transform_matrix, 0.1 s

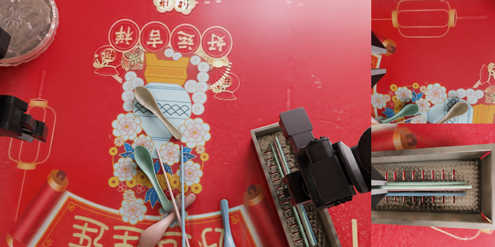R 259 -199 44, -6 -3 -100, 34 -94 1, 5. L 319 302 162, 0 -25 -97, 0 -97 25, 21. Camera 151 17 851, 29 2 -96, 7 -100 0
right matrix: 0.938 0.342 -0.061 0.259 0.341 -0.940 -0.032 -0.199 -0.069 0.009 -0.998 0.044; gripper: 0.005
left matrix: 1.000 -0.002 -0.002 0.319 -0.002 -0.967 -0.254 0.302 -0.002 0.254 -0.967 0.162; gripper: 0.021

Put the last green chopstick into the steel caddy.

right matrix: 0.937 0.342 -0.067 0.257 0.341 -0.940 -0.030 -0.197 -0.074 0.005 -0.997 0.030; gripper: 0.000
left matrix: 1.000 -0.001 -0.002 0.318 -0.002 -0.967 -0.253 0.302 -0.002 0.253 -0.967 0.162; gripper: 0.022
